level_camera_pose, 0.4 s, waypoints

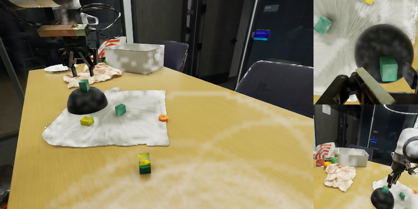R -287 184 619, 0 100 1, -100 0 -3, 61. Camera 334, -1 46 89, 100 1 0
R428546405500600501400500497061

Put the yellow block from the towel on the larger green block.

R434547381500600500403500522060
